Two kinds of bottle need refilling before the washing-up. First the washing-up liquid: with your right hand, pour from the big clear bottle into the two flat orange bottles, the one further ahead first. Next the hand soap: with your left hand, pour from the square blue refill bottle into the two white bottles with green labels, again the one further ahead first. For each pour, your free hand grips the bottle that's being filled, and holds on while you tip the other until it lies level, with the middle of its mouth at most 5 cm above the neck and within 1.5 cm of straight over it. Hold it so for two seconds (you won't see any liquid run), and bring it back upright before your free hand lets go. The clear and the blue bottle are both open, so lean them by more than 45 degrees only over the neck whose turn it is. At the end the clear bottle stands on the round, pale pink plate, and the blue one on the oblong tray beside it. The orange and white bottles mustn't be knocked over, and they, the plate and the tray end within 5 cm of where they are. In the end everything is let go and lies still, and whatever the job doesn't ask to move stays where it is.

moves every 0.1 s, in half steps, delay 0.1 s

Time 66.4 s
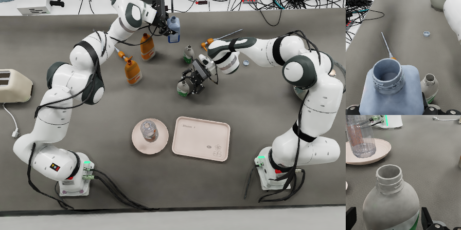C571 R510808390424547455449500586089e622693360 L502770465575566506506502400067e405705353

R485510507 L474486393500536500490
R485510507 L461482353500544500490
R487510506 L451482318499550498490
R487510504 L447482299499554498490
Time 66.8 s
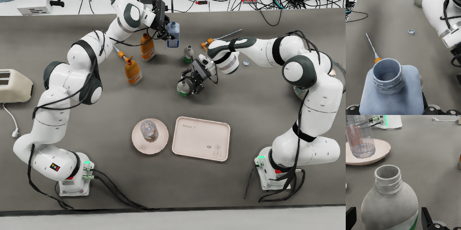C571 R510808390424546455449500586089e622693360 L502771458575566497495502400067e404702352

R490508503498500501460 L451490285499556496490
R494506502498500501460 L454500281499556496490
R499502503500500500460 L460512299502550499490
R503500501499498498460 L463522316506544504490
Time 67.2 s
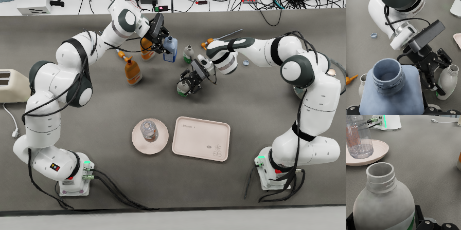C571 R508810391423545455449500586070e621696362 L497770431572565477468501405067e400687344

R504500499501498497460 L477538358515532520490
R506500498501498497460 L490550392525522532490
R506500498499498498460 L504556421537514543490
R506500498 L512554433541510550490
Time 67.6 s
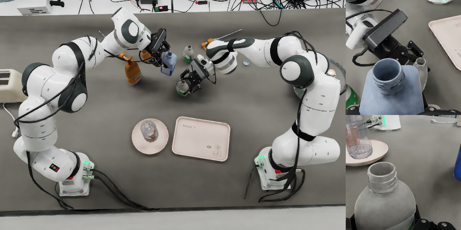C571 R507810391423545455449500586067e621696362 L495777415562573472456503410067e400681337

R506500498 L509546443543508553490
R506500498 L505536450543506555490
R506500498 L496524461545506555490
R506500498 L491516467545504555490
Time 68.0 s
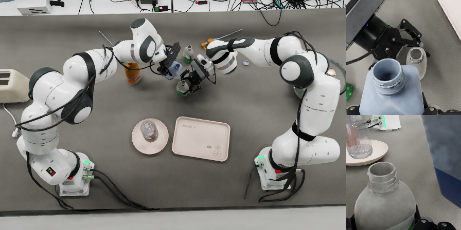C571 R507810391423545455449500586067e621696362 L500786409539592489452510413067e407679328

R505500496 L484506476545504555490
R505500496 L479500482545504555490e529492446
R505500496 L476496491545506555490e531498452
R505500496 L475494495543506553490
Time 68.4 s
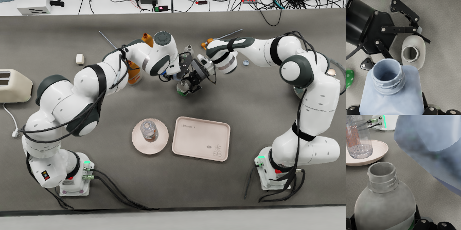C571 R508810391423545454449500586067e621696362 L501787406512599512449516415067e414679320

R505500496 L473492502541506556490
R503500497 L478490509544504557490
R503500497 L483488514544504557490
L488486516541504554490
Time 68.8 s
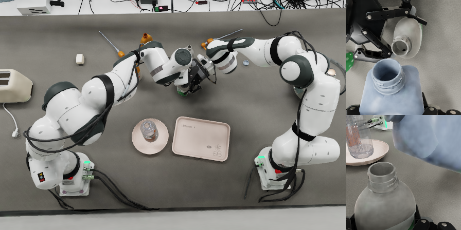C571 R508810391423545454449500586067e621696362 L498786405487594532444520419067e420680313

L491484518537504549490
L490480522534504546490
L487480523529504539490
L486480521526504534490
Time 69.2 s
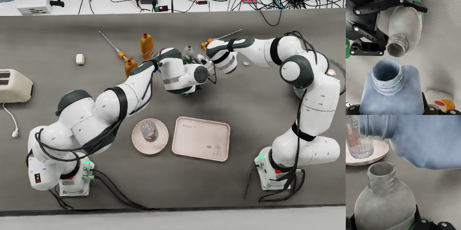C571 R508810391423545454449501586067e621696362 L498784404468583547440520423067e427686309

L485482520519504525490
L485484518513504521490
L484486516509504516490
L482486516507502515490
